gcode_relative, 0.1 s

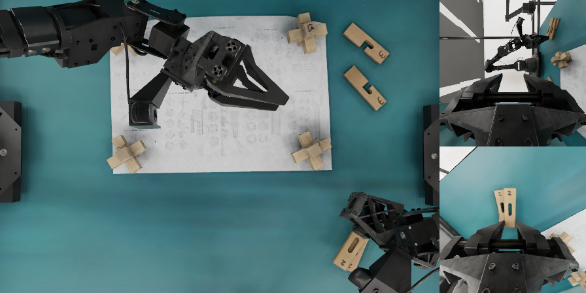R -134 -253 52, -21 13 -97, 54 84 -1, 27. L 68 -59 233, -50 -87 0, 0 0 -100, 55. Camera -4 6 698, 2 0 -100, 1 -100 0

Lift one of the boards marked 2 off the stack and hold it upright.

T1 G91 G1 X-0.1 Y-0.5 Z-0.1 A0.0 B0.0 C0.0 S0.0
T2 G91 G1 X0.0 Y0.0 Z0.0 A0.0 B0.0 C0.0 S56.8
